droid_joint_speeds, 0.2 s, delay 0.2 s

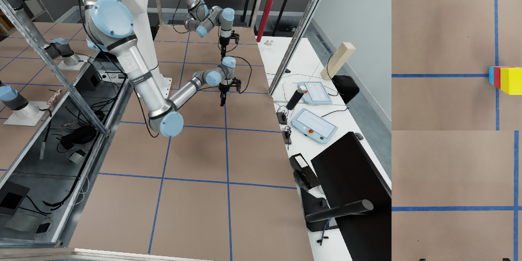R joints 50 -58 97 -96 122 50, 551 -275 151, -1 0 -100, -1 -100 0, 87. L joints -47 -145 -92 -69 -120 -54, 551 101 252, 0 1 -100, 0 -100 -1, 88. Camera 423 -1130 1006, -4 57 -82, 100 7 0

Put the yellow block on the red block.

done
